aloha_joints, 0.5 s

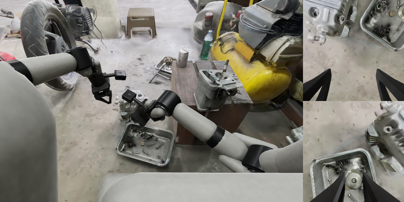R joints -12 10 -49 -108 4 64 -15, 463 140 192, 31 54 -78, 87 -49 0, 23. L joints -53 54 -58 -91 7 37 -60, 532 259 249, 6 -16 -99, -96 -30 -1, 63. Torso joints 0. Base. Camera 66 61 723, 68 1 -73, 1 -100 -1
[-0.932, 0.936, -1.016, -1.593, 0.129, 0.642, -1.039, 0.70, -0.215, 0.169, -0.861, -1.891, 0.063, 1.123, -0.257, 0.26, 0.000, 0.000, 0.000, 0.000]

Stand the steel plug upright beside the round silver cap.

[-0.925, 0.953, -1.055, -1.626, 0.096, 0.605, -1.031, 0.71, -0.298, 0.229, -0.864, -2.075, 0.135, 1.270, -0.304, 0.13, 0.000, 0.000, 0.000, 0.000]
